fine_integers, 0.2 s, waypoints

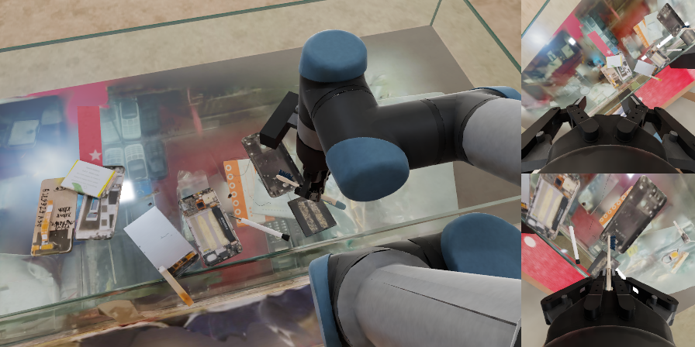R 223 -178 59, -3 -2 -100, 73 -68 -1, 8. L 329 299 309, -1 1 -100, -67 -74 0, 85. Camera -125 1 701, 53 -13 -84, -24 -97 0
22277,-17815,5896,28702,12518,-627,804,32867,29948,30891,-29324,11244,196,8495

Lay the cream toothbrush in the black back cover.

27210,-15510,6521,30486,7249,-531,0,32863,29949,30883,-29324,11244,198,8492
